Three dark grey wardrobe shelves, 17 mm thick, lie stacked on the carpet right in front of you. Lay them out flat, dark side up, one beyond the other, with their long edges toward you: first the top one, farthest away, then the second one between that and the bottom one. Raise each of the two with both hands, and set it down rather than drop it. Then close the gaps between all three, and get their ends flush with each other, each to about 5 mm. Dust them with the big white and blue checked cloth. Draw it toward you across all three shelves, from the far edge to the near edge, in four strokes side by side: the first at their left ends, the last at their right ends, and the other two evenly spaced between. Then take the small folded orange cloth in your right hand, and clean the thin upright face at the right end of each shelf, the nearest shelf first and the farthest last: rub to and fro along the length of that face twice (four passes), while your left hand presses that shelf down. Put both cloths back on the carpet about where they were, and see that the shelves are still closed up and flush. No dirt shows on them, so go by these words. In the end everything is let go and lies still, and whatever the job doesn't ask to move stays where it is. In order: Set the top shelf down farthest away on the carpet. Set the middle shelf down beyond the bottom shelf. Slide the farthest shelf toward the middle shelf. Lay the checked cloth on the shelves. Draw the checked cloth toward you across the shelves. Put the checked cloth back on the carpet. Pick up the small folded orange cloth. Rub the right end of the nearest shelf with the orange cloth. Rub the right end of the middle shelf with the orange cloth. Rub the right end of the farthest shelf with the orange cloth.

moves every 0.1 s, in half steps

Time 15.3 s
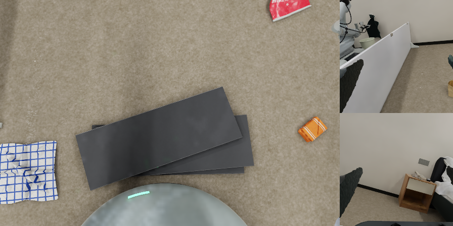C580 R560533296496467594596473495101e560573136 L406552285475497597595515526101e433572124

R500530500490496499500 L511526495492502497500
R502562500480494500500 L521552488486502495500
R504574498478494498500e578476479 L527560487485504492500e474476475
R502574498478492498500e598472481 L528560485485504492500e464472476
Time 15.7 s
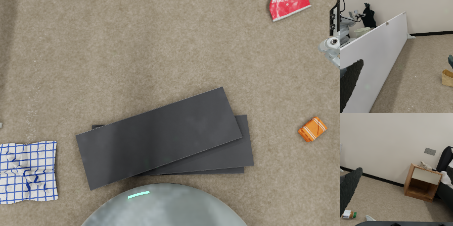C580 R561543296492478597596473501101e568571134 L410562283476506597596514523101e432569121

R494580497474488497500 L528562485484504494500
R496576496476492498500 L528562485484504494500
R499572494478492498500e573470493 L524562482483504492500
R499576494476492498500e585466498 L526564480483504492500e479480484
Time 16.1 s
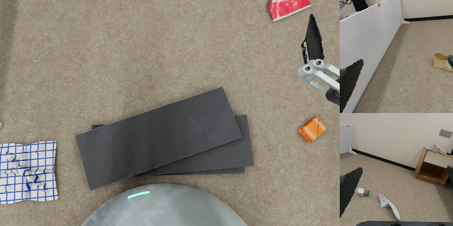C580 R560558296486495599596473512101e580566132 L415574280479518596598512519101e430566118

R495576493476490496500 L526560480485504492500e475480488
R495574491476492498500 L526562478484504494500
R497576492476492498500 L526564478482504494500
R497572492478492500500e538484506 L524564478482502494500
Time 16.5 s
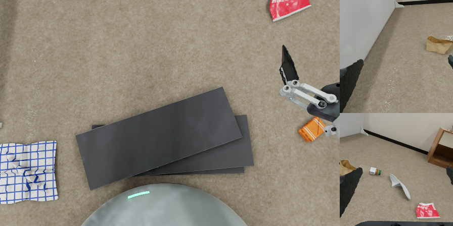C580 R559573294480512597594475522101e589562132 L420587276483530594598509515101e427563115

R499574490478492500500e537486508 L526562478485502492500
R495576487476492498500 L526564476485504492500e489488493
R495574487476492498500 L524562476483504492500e482488494
R493572489478492498500 L523562474482504494500
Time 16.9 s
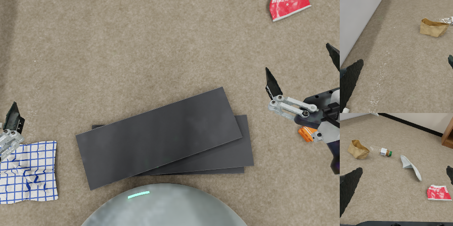C580 R558586292475526593593478530101e594560133 L425598272486540591599506512101e426561114

R493574489478492498500 L527562474484504494500
R493570489478492500500 L527564474484504494500
R493568489478492500500 L527562472483504492500
R493570487478492500500 L527564470483504492500
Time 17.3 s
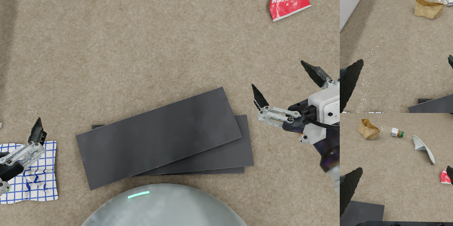C580 R557603290470542585590484540101e599561137 L430611266491552585600503509101e426560113

R491570487478492498500 L527560472485504492500
R493570487478492498500 L527564472485502492500e486496503
R491570487478492500500 L527564470484502494500e481498506
R491570487478492500500 L525560472484504494500
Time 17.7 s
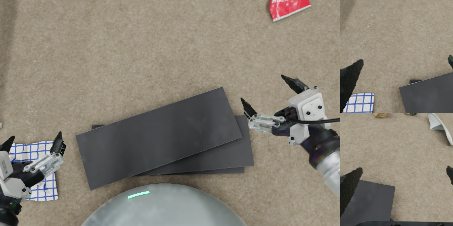C580 R555617287466556576588491547101e602562143 L435624260495561579600499507101e424560114

R491570487478492500500 L525560472483504492500
R491570487478492498500 L525562472482504494500
R491568487480492498500 L525560472484504494500
R489568487480492500500 L527560472485504492500
